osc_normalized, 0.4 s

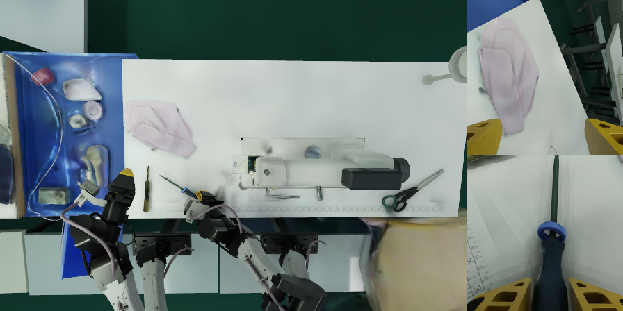R 175 104 20, 41 62 -67, 87 -49 7, 24. L 291 280 203, 82 -13 -55, 47 -40 79, 59. Camera 451 4 1010, -13 -3 -99, 0 -100 3

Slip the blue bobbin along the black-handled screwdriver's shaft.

[0.012, 0.028, 0.075, 0.050, -0.030, -0.001, -0.36, 0.000, 0.000, 0.000, 0.000, 0.000, 0.000, -0.27]
